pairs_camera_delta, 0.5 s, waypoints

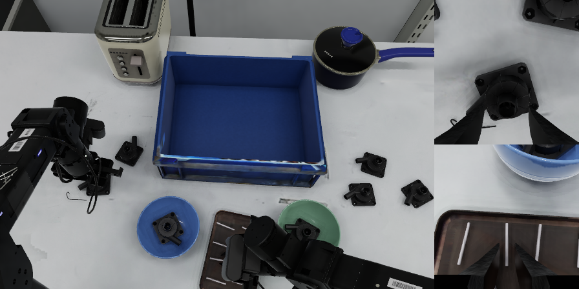R 19 245 729, -63 25 74, 16 -89 43, 15. L -282 79 780, -1 45 89, 97 20 -9, 38. Camera 776, 0 -44 -90

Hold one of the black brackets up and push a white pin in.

R: position x=-1 y=+2 z=+5 rotation rx=-0.2 ry=+0.5 rz=+0.3 grip=-1 | L: position x=+0 y=+1 z=+8 rotation rx=+0.5 ry=+0.1 rz=-0.3 grip=-1
